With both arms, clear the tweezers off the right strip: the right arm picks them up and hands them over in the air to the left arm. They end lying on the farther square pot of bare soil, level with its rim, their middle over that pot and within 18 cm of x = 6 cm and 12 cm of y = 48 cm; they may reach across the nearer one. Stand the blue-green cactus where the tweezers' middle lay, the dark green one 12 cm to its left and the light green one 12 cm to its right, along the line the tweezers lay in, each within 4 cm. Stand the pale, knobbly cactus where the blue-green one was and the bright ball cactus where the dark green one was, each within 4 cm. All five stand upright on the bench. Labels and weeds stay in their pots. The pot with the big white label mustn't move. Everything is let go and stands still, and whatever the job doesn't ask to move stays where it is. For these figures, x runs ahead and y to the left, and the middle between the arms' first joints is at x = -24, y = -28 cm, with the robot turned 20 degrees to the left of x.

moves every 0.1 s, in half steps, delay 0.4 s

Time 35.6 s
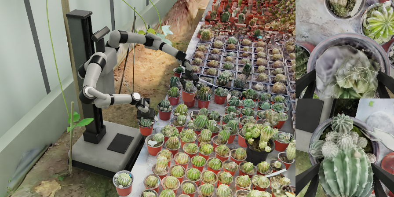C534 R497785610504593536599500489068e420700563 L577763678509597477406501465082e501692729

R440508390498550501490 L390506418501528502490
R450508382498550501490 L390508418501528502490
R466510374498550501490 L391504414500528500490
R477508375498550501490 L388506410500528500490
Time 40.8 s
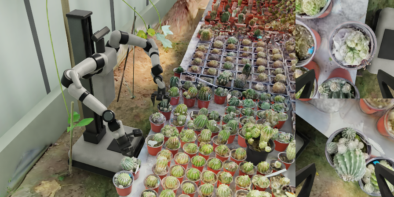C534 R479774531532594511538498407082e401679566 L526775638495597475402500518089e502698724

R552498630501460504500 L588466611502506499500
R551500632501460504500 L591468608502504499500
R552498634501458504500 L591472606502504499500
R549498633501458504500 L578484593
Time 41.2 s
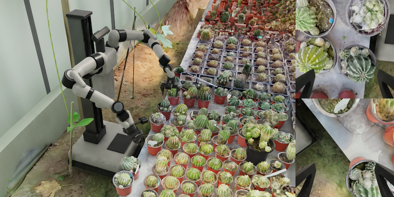C534 R488773554527595518561497421082e403680565 L542766657493596474403500525089e497687735

R552498634501458504500 L562496580501502502500
R552498634501456504505 L538506552
R553496636501456502505 L525506536
R552494634499458503500 L509504514
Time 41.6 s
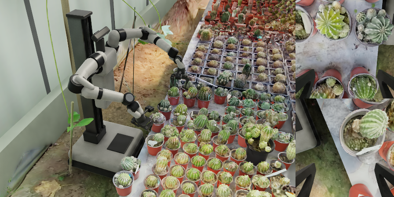C534 R499773578520595523581497441082e411686563 L561759678494597475404502529089e493684740

R549496633499458504500
R552496628499458504500 L497502497
R552496630499458503500 L497500497
R551496632499458503500 L497500497
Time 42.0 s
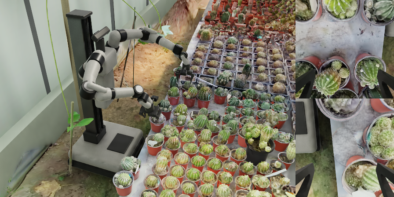C534 R510773604512595527595497467087e426696564 L569759689494597476404501529089e494686741

R550496635499456503500
R548506629499458503500
R547516628499460503500
R535524611499466504500
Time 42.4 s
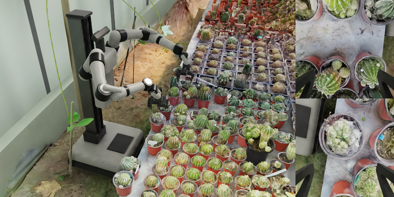C534 R521772628503596528600498494087e445703572 L569759689493597476404501529089e494686741

R528526596499472504500
R516522564499482504500
R507520542499488504500
R497510520499494503500
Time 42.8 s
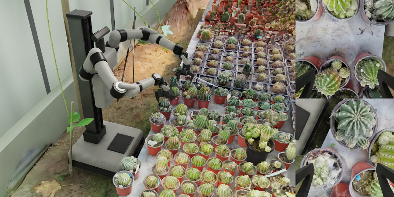C534 R532774652496596527598498521087e462708586 L569759689493597476404500529089e494686741

R494508502
R493506498
R494504496
R492504496
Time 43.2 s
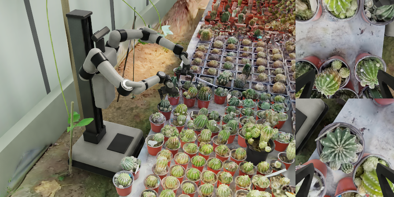C534 R537777664493596526595498532087e470711596 L569759689493597476404500529089e494686741

R494504496
R495504498
R496502499
hold
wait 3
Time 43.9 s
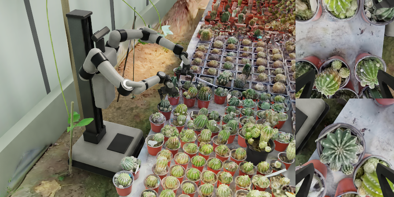C534 R536777664492596526595499533087e470711597 L569759689493597476404500529089e494686741

R498518505
R493534511500498500500
R491552516
R493556524
R497548522
R498538520
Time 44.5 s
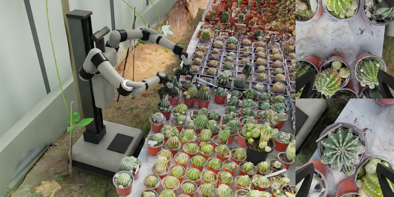C534 R535779664491596525595500533087e470712597 L569759689493597476404500529089e494686741

R505524513
R504516511
R505506509503498497465
R505500507501498497465
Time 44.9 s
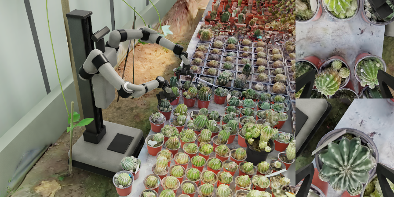C534 R533790667490596524595502533087e470717599 L569759689493597476404500529089e494686741

R506498504501498497478
R508498504501500497479
R505498502501500497479
R501484504
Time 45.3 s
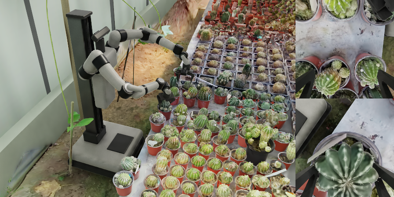C534 R533793668490596525594502533075e470719601 L569759689493597476404500529089e494686741

R498472505
R494466506
R500458506
R508466504
R508476506
R508484506
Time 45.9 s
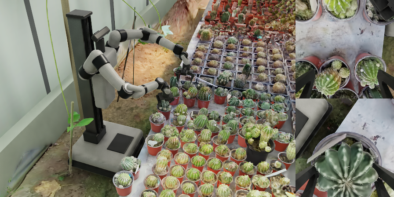C534 R531792668489596524594502533075e470718600 L569759689493597476404500529089e494686741

R508484506
R509484507
R509484507
R508484506
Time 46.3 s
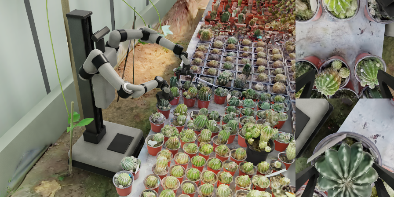C534 R530790667489597524594502533075e469717598 L569759689493597476404500529089e494686741

R506488506
R506492504
hold
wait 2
R484498503
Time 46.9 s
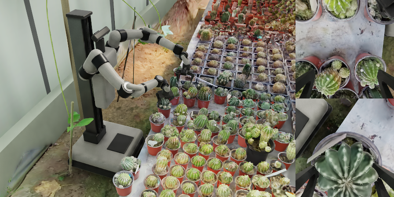C534 R531788668490596525594501533074e469716598 L569759689493597476404500529089e494686741

R465498504
R425500505500502500490
R401506501500506500490
R378508486499510503490
R375510464498516501490
R383508433497518499490
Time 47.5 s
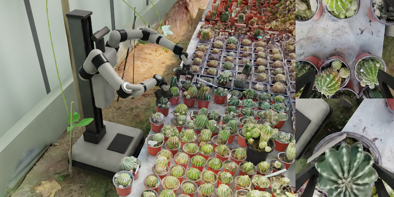C534 R527786670491596526595500533074e468716596 L569759689493597476404500529089e494686741

R388510417498516501490
R403512394499518503490 L499508490
R416512383498518501490 L497514480
R433510371498518501490 L494524464
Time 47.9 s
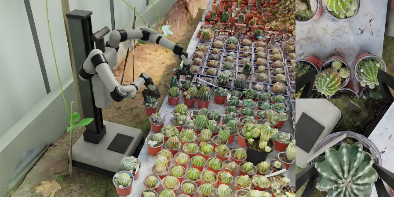C534 R504785668492596527596500527074e459714585 L569759689493597476404500529089e494686741

R441508368499516503490 L493528456
R456506363498518501490 L490530448
R463504360498518501490e397412486 L488534447
R473502359497518499490e412416497 L488536449
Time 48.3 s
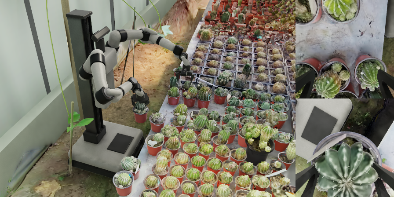C534 R486786649495596527599500516074e440707571 L569760687493597475404500529089e495687740

R478502355497518499490 L488536449
R481504356498518501490 L490534448
R485504355498518501490 L491534450
R494502358498518501490 L491534450
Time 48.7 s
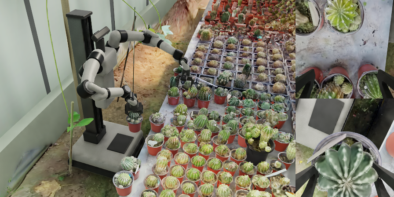C534 R478787624497596528600501506074e419693565 L568765677493597475404501529089e498690736

R495506362499518503490 L493536456
R508508368499518503490 L492536460
R517506375501516502490 L492534460
R528508394501514504490 L494526470
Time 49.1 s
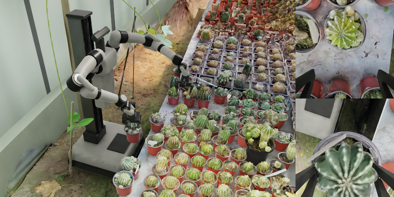C534 R478786597502596527600499496074e408684565 L566771666493596475405501530089e500694731

R538510415501512504490 L496520482
R539514444503506501490 L501512496
R537512459503504501490 L503508503
R534514465 L504506505
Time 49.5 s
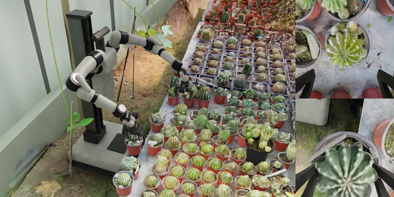C534 R481787570505597525599500484074e408684565 L564776657492596474405501530089e503698725

R536514464501504502490 L505506507
R534512465 L503506508
R532512470501502502490 L502504506
R518510479 L501502504
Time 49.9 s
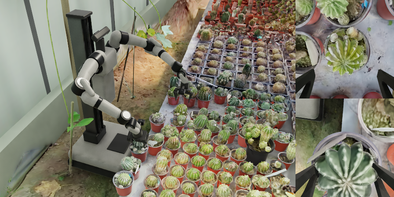C534 R490788558505596526598500479074e415689563 L564778655492596474405500531089e503699724

R506508487
R495506493
R495502491
R495500491
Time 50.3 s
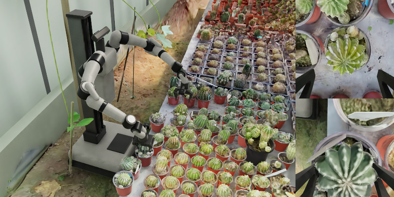C534 R498790552506596526597500477074e421695563 L564778655493597475405501530089e503700724

R494500489
R493500492
R493500492
R494500494
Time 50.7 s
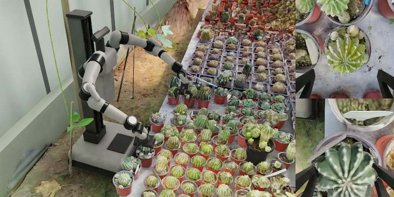C534 R499791552505596527597501477074e422696563 L564778655493597475405501530089e503700724

R496502495
R497502497
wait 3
R508502499 L499518496
R516506498 L497534491500496500500
R518510496 L492554484
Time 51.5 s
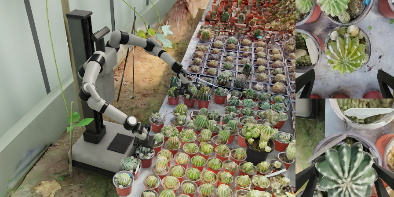C534 R499791552505596526597501477074e422697563 L564778656493597475405501530089e503700723

R518514502 L488562479499496503500
R510514503 L491554482
R504512501 L494542483
R503508501500502500516 L497526486
R501508502500502500516 L496516489
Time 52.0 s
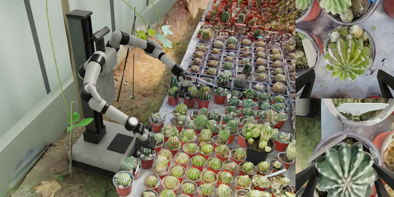C534 R501792550505596526597501477074e424698563 L564785655494597476404501527089e504703722

R499508503500500500514 L499506490498502501464
R495510504 L499500492497502499464
R495510504 L500498494497502499476
R495510504 L498498494498502501479
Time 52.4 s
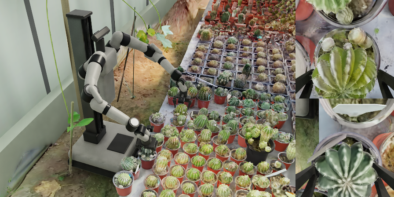C534 R502792550505596526597501477080e425700563 L563794653493597476403500526089e504708719

R495510504 L499498492498502501479
R497508503 L497498492498502501479
R495484498 L498498494
R495460493 L498498494
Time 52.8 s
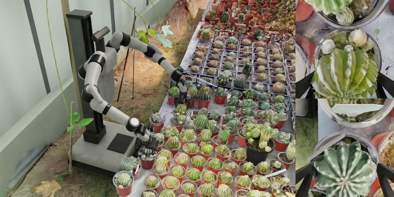C534 R503792550506596526597501477088e425700563 L563794653494597477404500526075e504709718

R484420491 L500486500
R476388485 L501472504
R453394493 L503464508
R434414504 L505458509
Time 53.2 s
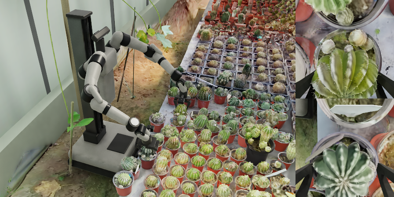C534 R503791550506596526597500477088e425698563 L563794653493597476404500527075e504708718

R434450513 L510462505
R450470507 L510472499
R473486503 L507482495
R487496505 L504484494
